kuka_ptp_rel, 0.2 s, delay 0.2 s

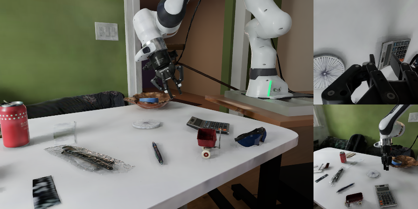R joints -3 26 12 -116 20 124 -66, 502 153 112, -33 31 -89, -79 42 44, 35. Camera 769 948 239, -23 -95 -20, -97 24 0

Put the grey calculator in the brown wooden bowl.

PTP_REL {A1 0.85, A2 2.40, A3 0.46, A4 2.44, A5 0.24, A6 -1.32, A7 1.47}
GRIP(35.5)
